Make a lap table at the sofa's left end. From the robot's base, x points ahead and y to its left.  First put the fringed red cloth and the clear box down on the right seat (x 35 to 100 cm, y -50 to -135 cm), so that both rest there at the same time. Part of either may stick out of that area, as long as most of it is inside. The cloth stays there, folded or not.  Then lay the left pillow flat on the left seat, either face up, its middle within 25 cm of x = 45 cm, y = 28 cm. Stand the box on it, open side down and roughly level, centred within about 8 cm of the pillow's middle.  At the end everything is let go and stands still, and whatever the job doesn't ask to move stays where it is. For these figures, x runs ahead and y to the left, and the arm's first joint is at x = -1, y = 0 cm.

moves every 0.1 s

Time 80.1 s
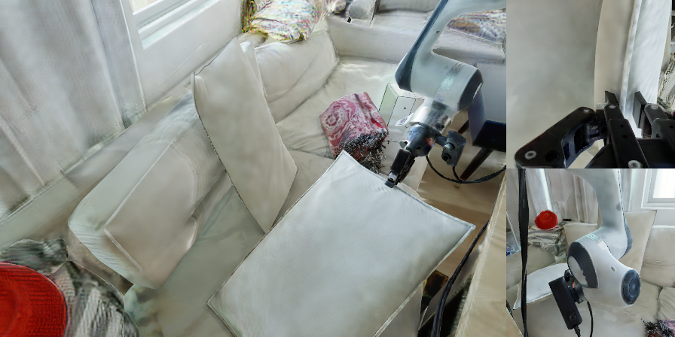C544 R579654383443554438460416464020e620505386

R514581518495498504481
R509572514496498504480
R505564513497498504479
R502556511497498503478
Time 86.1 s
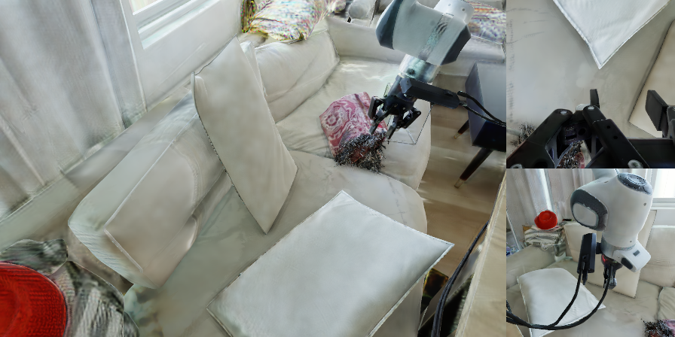C544 R583640426470595488405471511050e606484367

R520477523500571485500
R519482524499573488500
R518485524499575490500
R520489527499575493500
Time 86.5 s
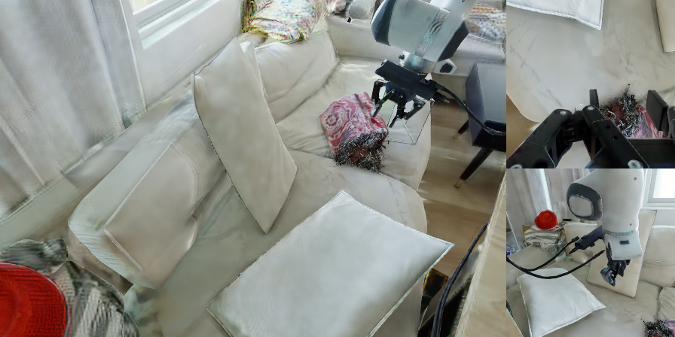C544 R587635435479598504433482572050e601482362

R524493531499576495500
R529500538500575497500
R531505545501575499500
R535511553501573502500
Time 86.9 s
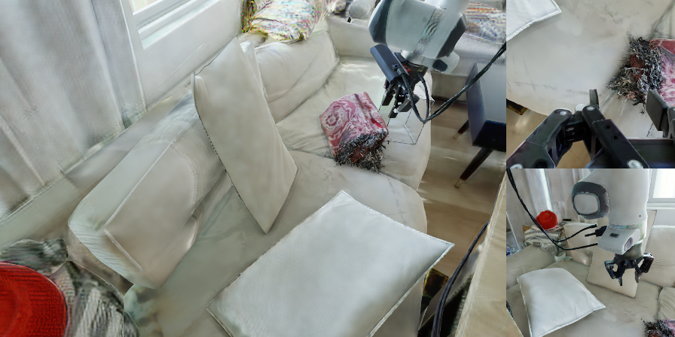C544 R594633446488598514499486599050e595486360

R538516557502571504500
R542522563503568508500
R546526568505566511500e500549538
R550532574507564515500e513553546
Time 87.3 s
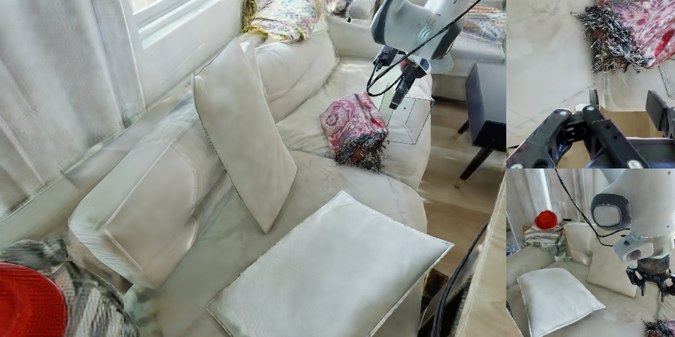C544 R607638463493597523562486577050e592497367

R555536578508563518500
R556537579510561519500
R554537579510559519500
R540531565509548515500
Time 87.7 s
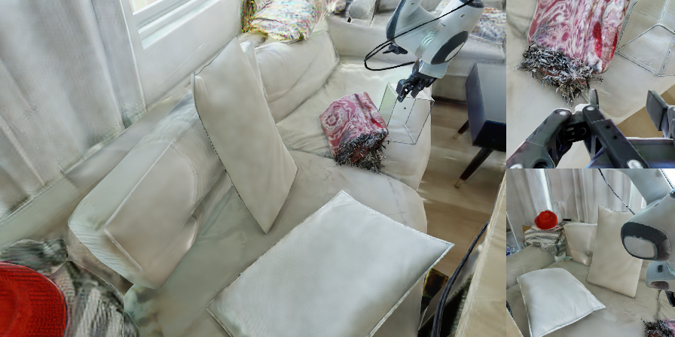C544 R625646483494594533596496529050e599512380

R527525552508537512500
R511516533506524508500
R502508521505515505500
R498502513504509503500
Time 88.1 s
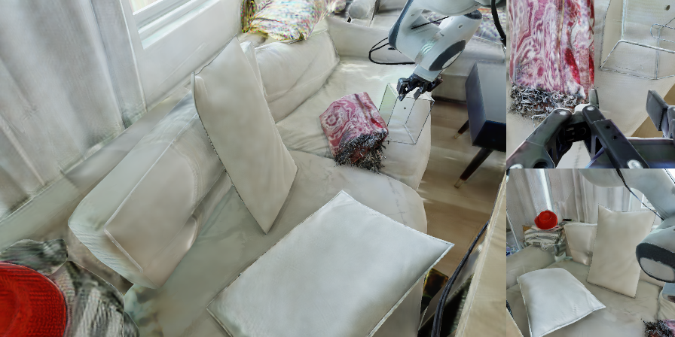C544 R630652492495593537600502508050e603522385

R499498509504507502500
R501497507503506502500
R503497505503506501500
R504498504503505500500
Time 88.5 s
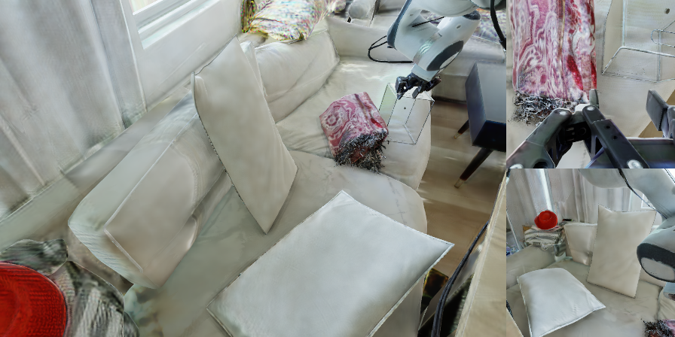C544 R629652494495592539600504504050e603523385

R503499502502503500500
hold
hold
hold
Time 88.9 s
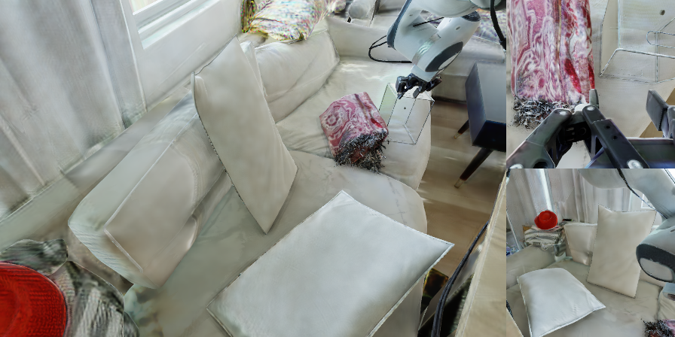C544 R630652494496591541600503502050e603523385

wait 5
R500505504
R500509509501500501500
R501521521502500502500
R502532531503501502500
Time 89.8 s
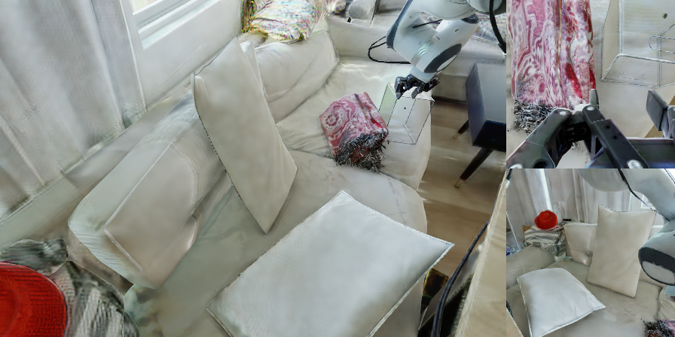C544 R629654497495591542600505502050e605527386

R502539536503501502500
R501543537502501502500
R498542533
R496538530
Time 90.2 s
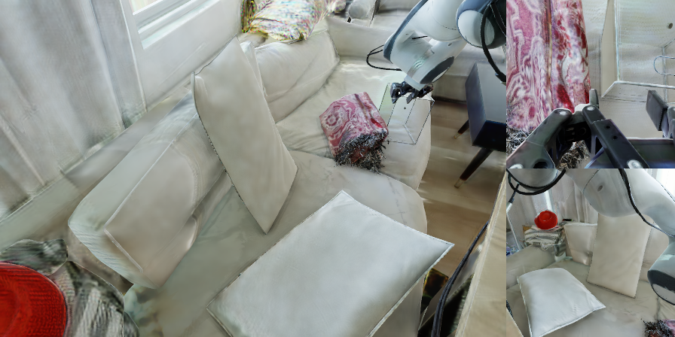C544 R631664505494589544600507499050e610541389

R495529524
R495521519
R495513513500497499460e514523501
R496506509499497499460e510513501
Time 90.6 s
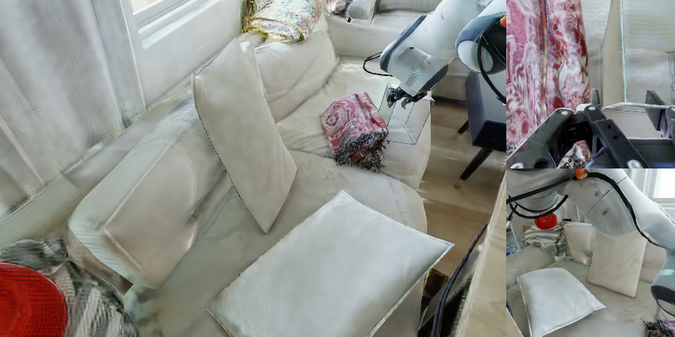C544 R630670510494589545600507499043e613551389

R498502506499498499460
R500500500500500500463
R500500500500500500473
R501501499500500500483
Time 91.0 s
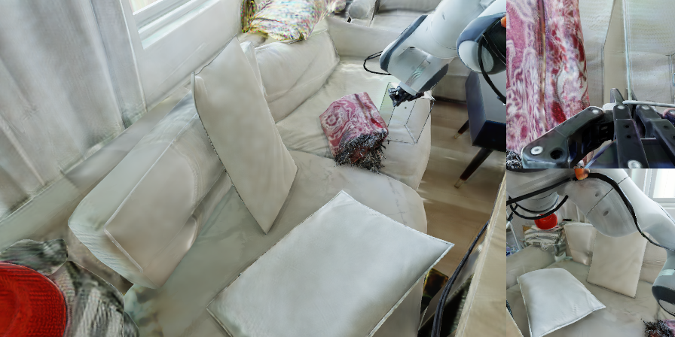C544 R631670511494589546600507499005e614551389

R501501499500500500493
hold
hold
R500501498499499499511
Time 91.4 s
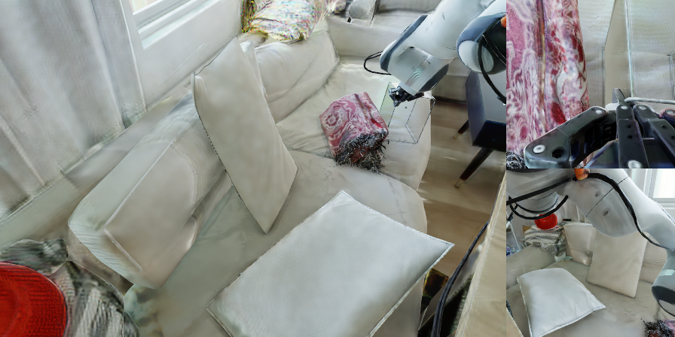C544 R631670511494588546600507498003e614551389

R500501498499499499511
R500501498499499499510
hold
hold
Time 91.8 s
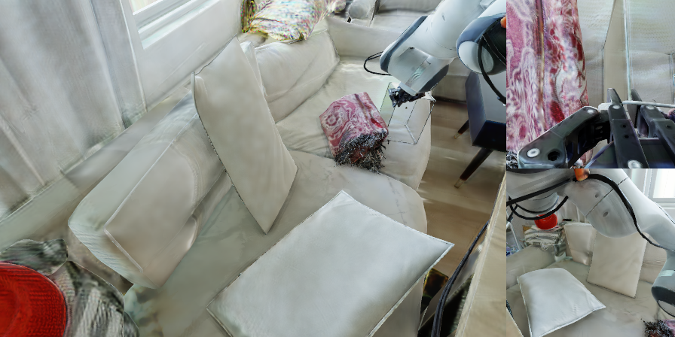C544 R631670510494589546600507498014e614551389

hold
hold
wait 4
R501499501
R501499502
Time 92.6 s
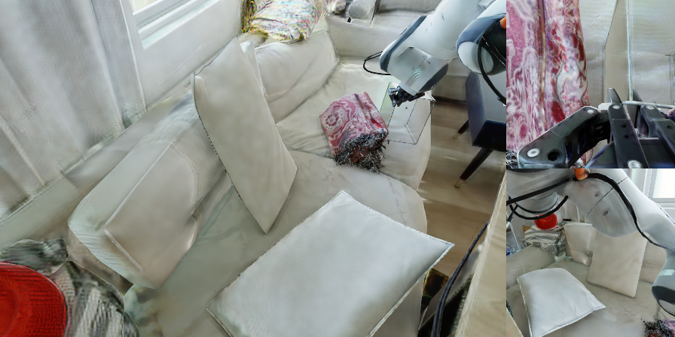C544 R631670510494589546600506500014e614551389

R501499502500500500486
R501499502500501501486
R500500502500501501488
R500500502
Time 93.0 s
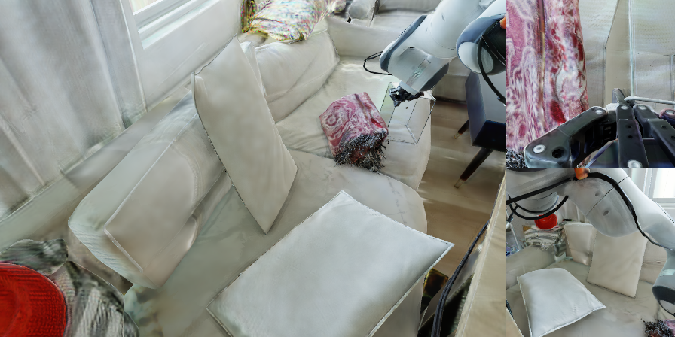C544 R631670511494589545600506500003e614551389

R500500502
R500500502
R500500502
R500500502
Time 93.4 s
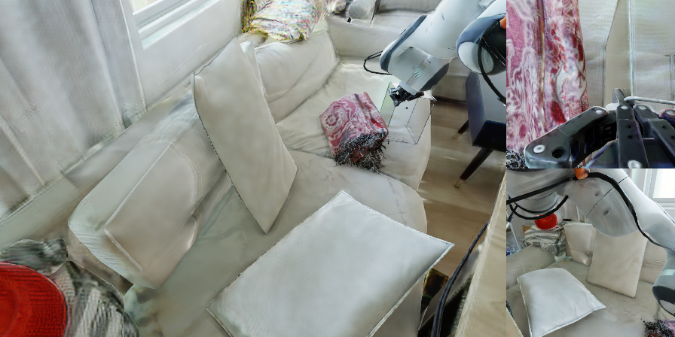C544 R631670511494589545600507499003e614551389

R500500502
R500500502
hold
hold
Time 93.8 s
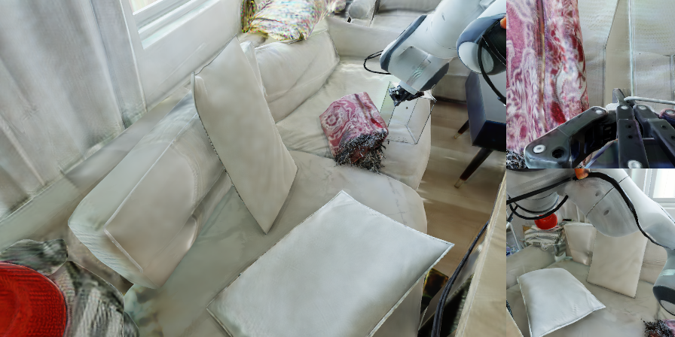C544 R631670511494589545600507499003e614551389

hold
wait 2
R500492499
R500484498
R499461494
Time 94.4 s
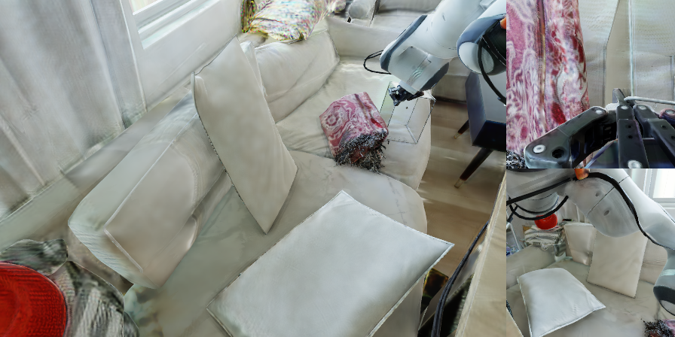C544 R631669511494589545600507499003e614549389

R498439490
R494422481501497500498
R489413470500495500498
R477421451501489501498
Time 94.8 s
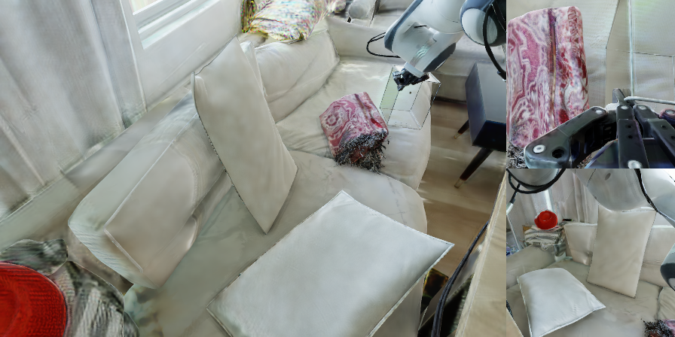C544 R631654513494588548600506501003e611538390

R468432434501483502498e492386478
R458450419502476503498e503391475
R463466426501480502498
R459469420503475502498
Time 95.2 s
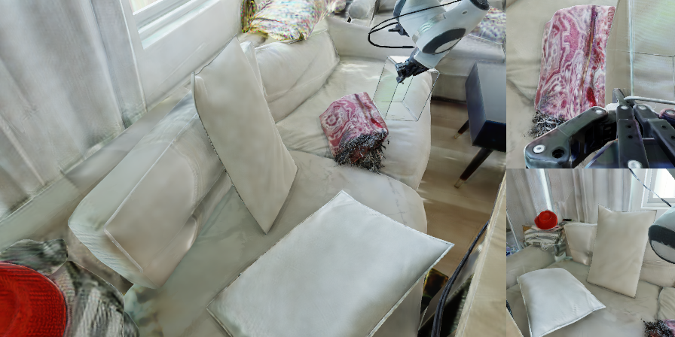C544 R622639501482585549597508521003e610513386

R452472412505469502498
R443473401507462502498
R436472393508458504498
R435470389508456506498
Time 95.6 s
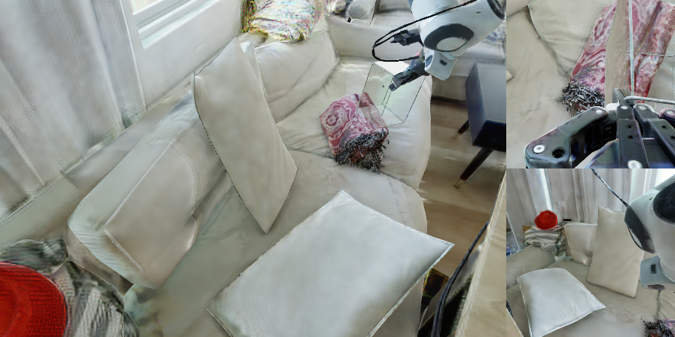C544 R607636481464582545583507555003e611499380

R438470386508457508498
R442472384508458510498
R446475382507459513498
R449477381506460515498
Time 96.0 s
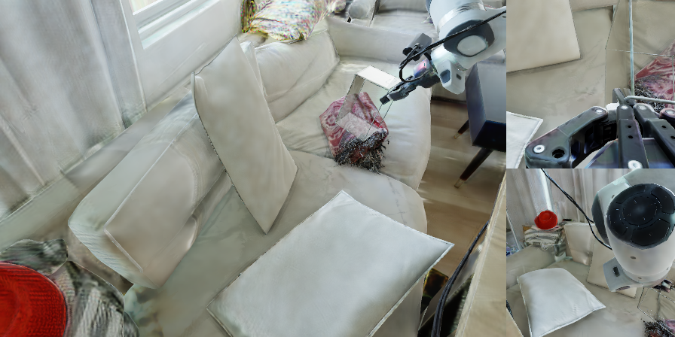C544 R591633455440574529553509585003e614488374

R453480380504460517498
R457481380503460519498
R461483380502461521498
R464484381501462522498
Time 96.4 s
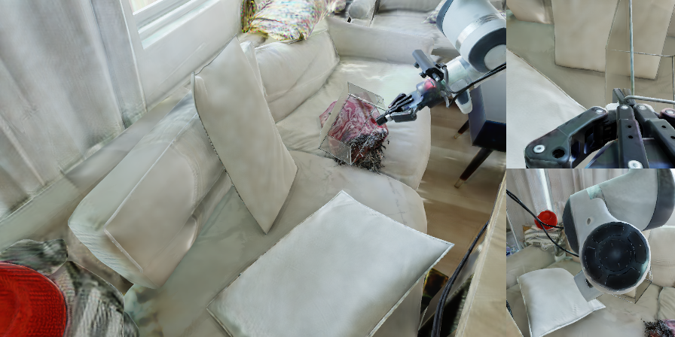C544 R579631425421561502513514598003e617485373

R466486382499463524498
R467489382498463526498e508511512
R469493382496463527498e503522518
R471496383495463528498
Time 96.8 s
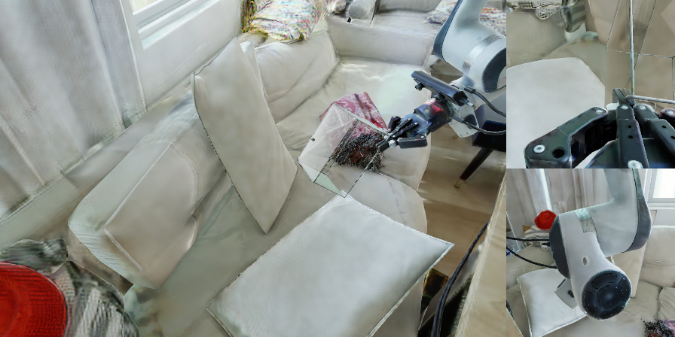C544 R571630394414541468472516595003e619489377

R472497385495464528498
R471498388494464529498
R471500392494464528498
R472501395494465528498
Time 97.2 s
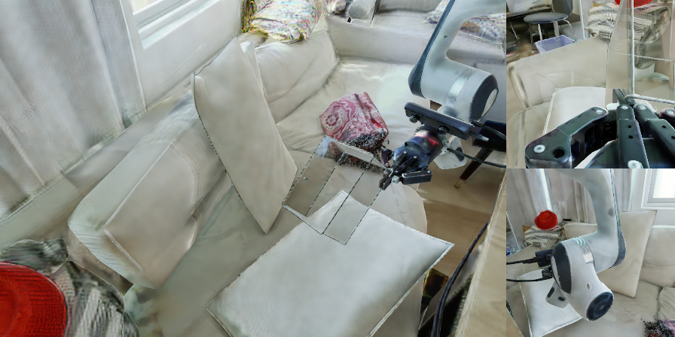C544 R565631368422520440441510580003e616500383

R475511409494471523498
R477520422495477519498
R481532442496485514498
R485538458497491510498
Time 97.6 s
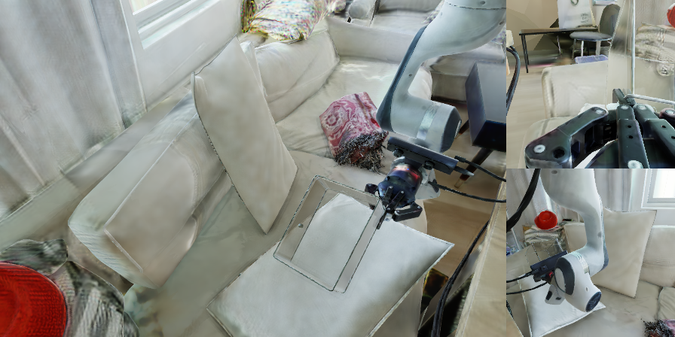C544 R558641346438505421421501562003e607517386

R491535472497496507498
R495529480498498506498
R496518484498498505498
R496508485499498505498
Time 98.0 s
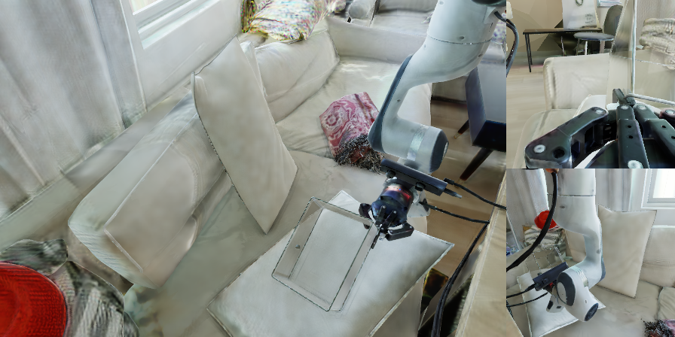C544 R557653343439503421420500561003e605530387

R496498486499498504498
R496494487499498503498
R496492486499499503498
R496491486499499503498
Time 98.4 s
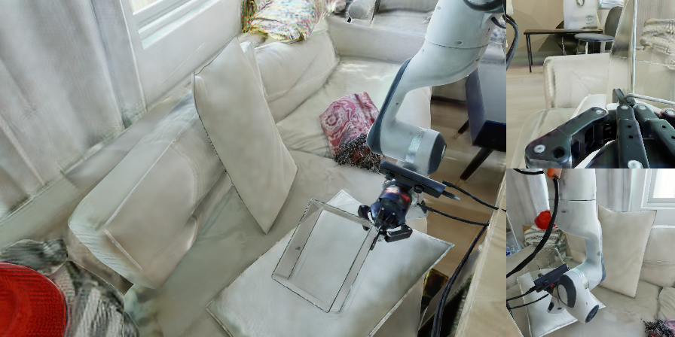C544 R557654343440502420420499560003e605532387

R496491486499499503498
R496491486499499503498
R497492486
R498493488
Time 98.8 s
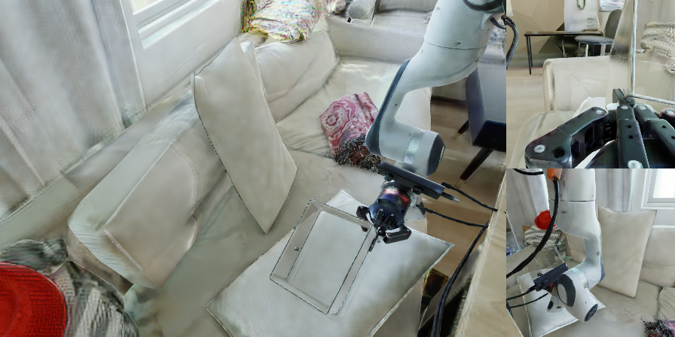C544 R556653342440501420420498560003e605532387

R500494490
R501495494
R501496498
R501496500
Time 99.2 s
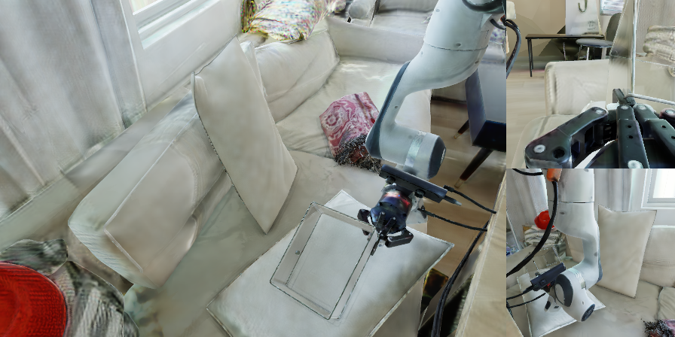C544 R556652339440500420420498560003e605533387

R500497502
R500497502
R500497502
R500498501
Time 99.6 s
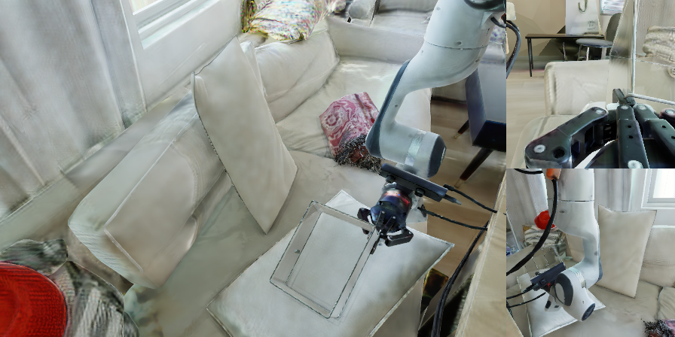C544 R556652340440500420420497560003e605532387

hold
hold
hold
R501502501
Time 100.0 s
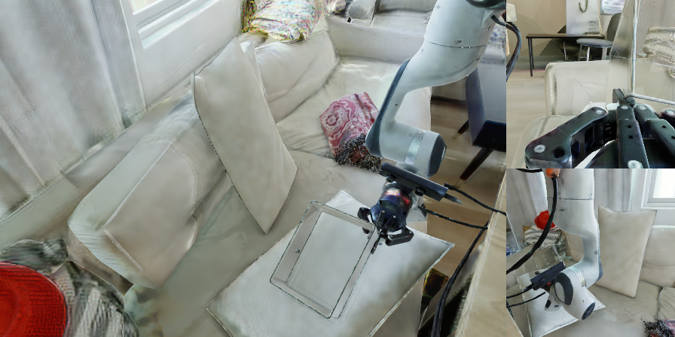C544 R556651339441500419420497559003e604531387

hold
hold
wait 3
R499503500
R499506500
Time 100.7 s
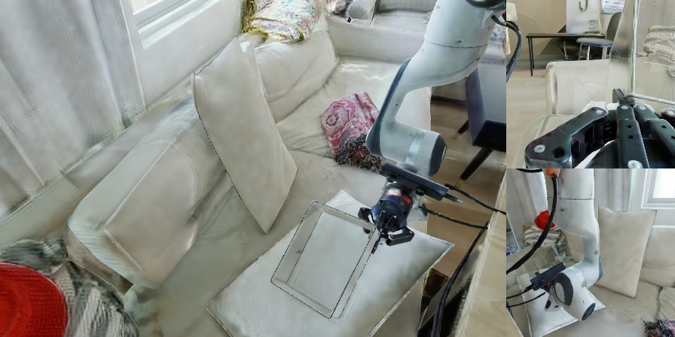C544 R556651340441500419420498559003e604531387

R500513502501500498515
R501521503502500497515
R502529505504500496514
R504536507507500494500
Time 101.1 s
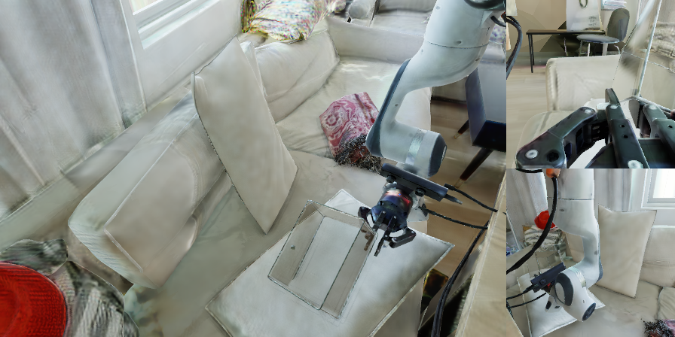C544 R557654340441503419419498559018e604531387

R506541509508500493500
R506542509509500492500
R506542510510500492500
R507542510511500491500
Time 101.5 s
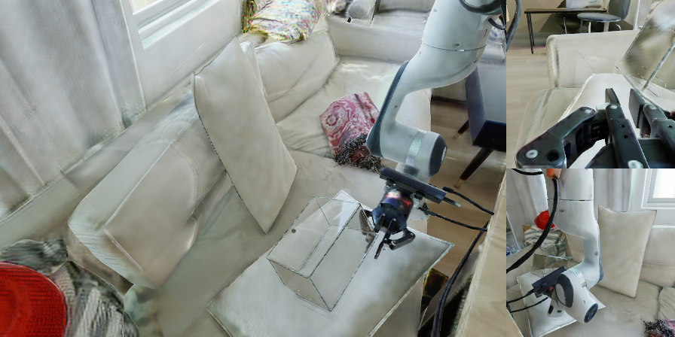C544 R559662343441514420419499559018e603532386

R507539511511500491500
R508537511511500491500
R509532512511500491500
R511528514511500491500
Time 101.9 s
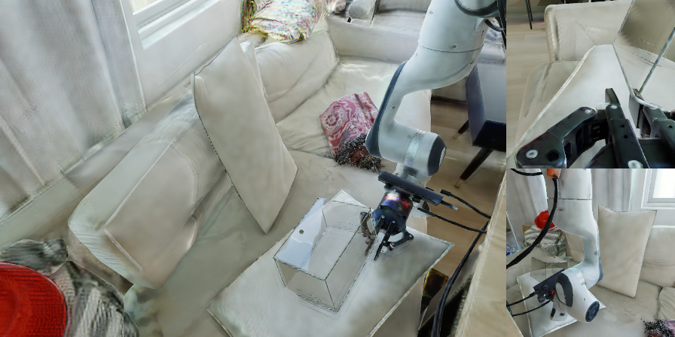C544 R562670346443527422420500559018e600532385

R513522515510500492500
R514517516509500493500
R516510518506500495500
R517507518504500497500
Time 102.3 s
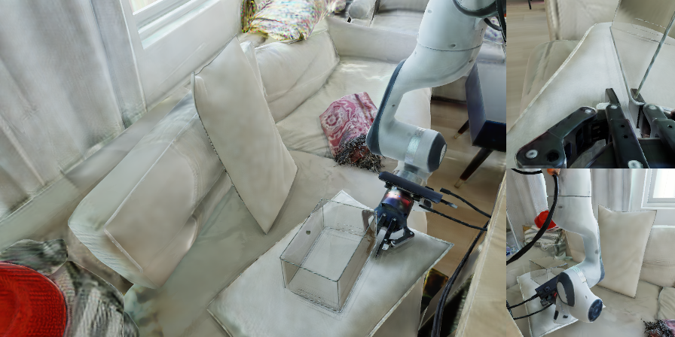C544 R565674350445535424419501559018e599531384

R519502520503500498500
R521499522
R522487527
R524476531
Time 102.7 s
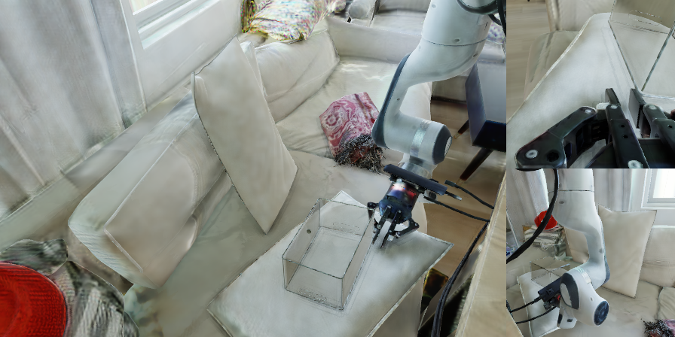C544 R570673357445538426420500560018e601528385

R518457535
R514442537
R505433540502503495540
R498428542504506492540
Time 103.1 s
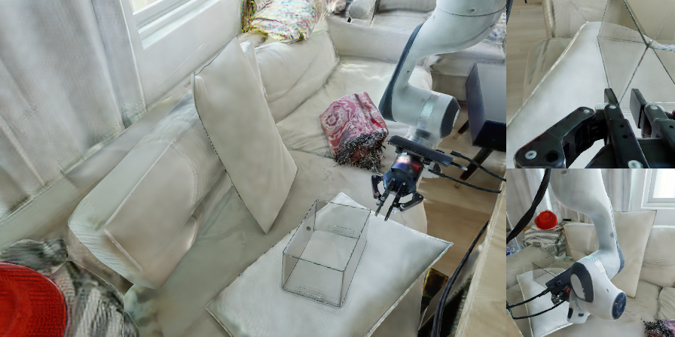C544 R572658370443539428421498561025e604516383

R488427545509510487540e512413470
R482428547513513483540
R477433548516516479540
R474436548518519478539
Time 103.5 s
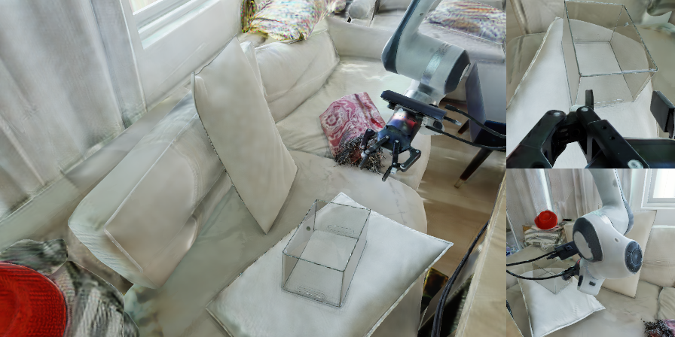C544 R566640385441552438428500569058e606495376

R479450537515517481530
R487464527512514485520
R498483515507510490511
R506497509504507493500
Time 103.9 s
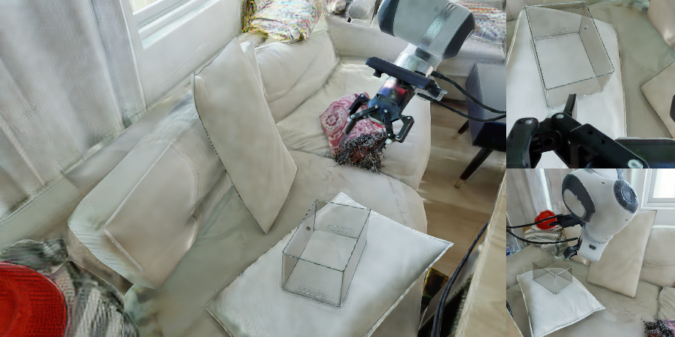C544 R557624394443568455437499578088e607478361

R510506506501505495500
R510509506501504496500
R507509507501503496500
R505508508501503497500
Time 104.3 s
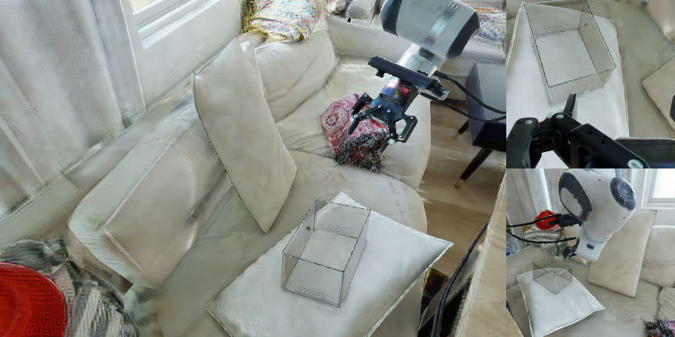C544 R559624394443570456439500579088e607477360

R503506506501502498500
R502505504
R502504502
R501503501
